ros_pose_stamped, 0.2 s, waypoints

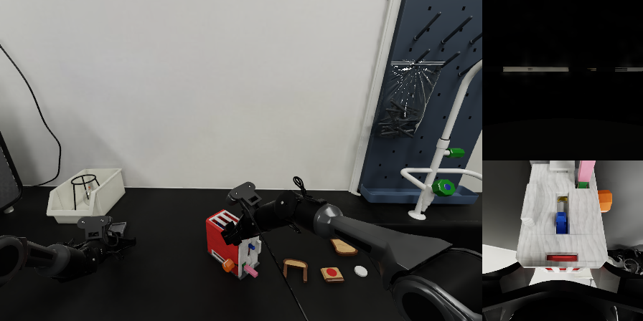R 500 -4 120, 53 53 -66, -71 70 -1, 74. L 576 398 16, 91 20 -36, -21 98 0, 36. Camera -1 -16 531, 92 0 -39, 0 -100 0
right_pose: {position: {x: 0.4998, y: -0.0037, z: 0.1204}, orientation: {x: -0.354, y: 0.839, z: 0.156, w: 0.381}}
right_gripper: {position: 0.0739}
left_pose: {position: {x: 0.5764, y: 0.3985, z: 0.0164}, orientation: {x: -0.088, y: 0.820, z: 0.061, w: 0.562}}
left_gripper: {position: 0.0363}

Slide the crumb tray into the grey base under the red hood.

right_gripper: {position: 0.0323}
left_pose: {position: {x: 0.5763, y: 0.3975, z: 0.0181}, orientation: {x: -0.087, y: 0.817, z: 0.060, w: 0.567}}
left_gripper: {position: 0.0370}
